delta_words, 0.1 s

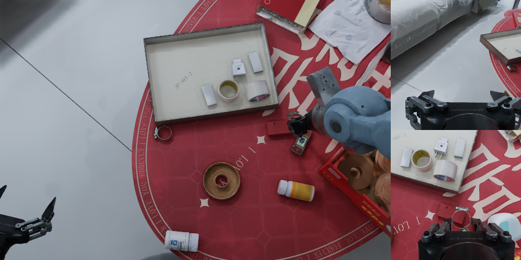R 224 1028 288, -11 97 23, 90 0 43, 35. L -329 972 128, 20 59 78, 97 -3 -23, 104. Camera 1101, 0 97 25, 100 0 0

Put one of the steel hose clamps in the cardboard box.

R right 1 up 2 tipaway 0 close 35
